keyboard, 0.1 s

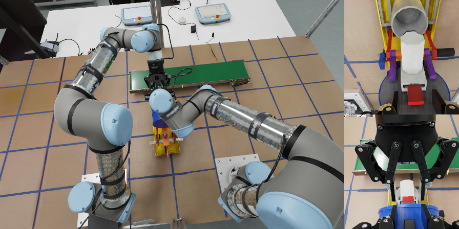R -78 750 460, -7 82 57, 99 0 12, 34. L -84 794 502, 8 83 -56, 99 -1 13, 46. Camera 1019, -2 91 42, 100 2 0

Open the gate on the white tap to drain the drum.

R> x1 L> f1 s1
